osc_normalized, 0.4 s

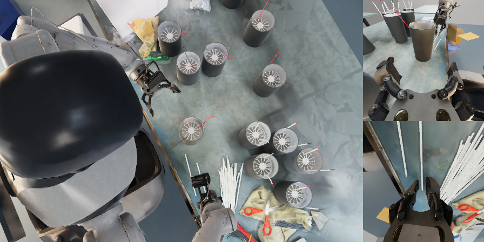R 252 -291 15, 5 25 -97, 98 -19 0, 18. L 266 86 106, 27 -95 -14, -96 -28 0, 120. Camera 205 -158 1266, 7 14 -99, 90 -44 0

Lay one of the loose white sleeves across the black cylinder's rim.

[0.008, -0.002, -0.022, 0.001, -0.003, 0.000, 0.71, 0.000, 0.000, 0.000, 0.000, 0.000, 0.000, -0.99]
